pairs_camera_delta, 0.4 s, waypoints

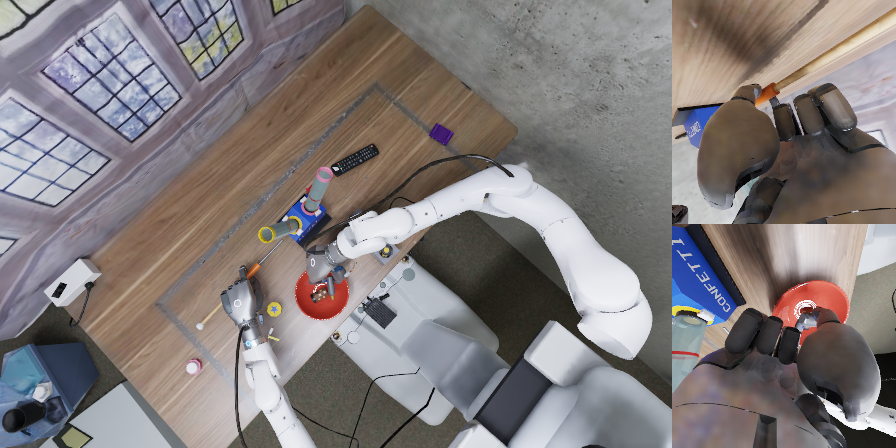R -16 164 1007, 29 34 90, 95 4 -32, 18, tips -44 -147 234, -43 -175 234, -17 -140 135, 2 -140 134, 18 -144 125. L -265 155 1059, -19 -34 92, -65 -67 -37, 15, tips -56 152 225, -56 177 225, -28 144 137, -6 147 132, 11 152 128. Camera 1123, 0 -17 -98

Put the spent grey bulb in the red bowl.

R: position x=-1 y=+0 z=+8 rotation rx=+0.2 ry=-0.1 rz=+0.1 grip=-18 thumb thumb_x=+0 thumb_y=+0 thumb_z=+0 index index_x=+0 index_y=-1 index_z=+0 ring ring_x=+0 ring_y=+0 ring_z=+0 | L: position x=+0 y=+0 z=+0 rotation rx=-0.1 ry=+0.1 rz=+0.0 grip=-15 thumb thumb_x=+0 thumb_y=+0 thumb_z=+0 index index_x=+0 index_y=-1 index_z=+0 little little_x=+0 little_y=+0 little_z=+0
